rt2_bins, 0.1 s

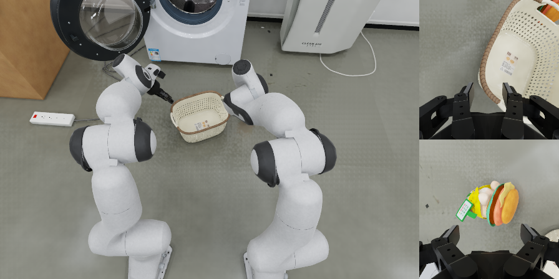R 713 -150 223, 34 -22 -91, -79 45 -41, 85. L 673 256 210, 16 -45 -88, -59 -76 29, 40. Camera -100 1 1175, 50 2 -87, 7 -100 1

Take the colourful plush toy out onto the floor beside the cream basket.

0 128 128 128 128 128 128 1 128 128 128 128 127 128 134
